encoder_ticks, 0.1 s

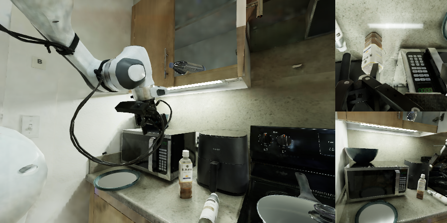R joints -3 -36 3 -154 4 144 6, 452 3 299, 43 1 -90, 12 99 7, 88. Camera -40 -298 377, 90 43 5, 43 -90 2
2018,1636,2077,291,2098,3684,2117,88

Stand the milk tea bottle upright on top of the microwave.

2002,1679,2054,273,2078,3821,2071,88
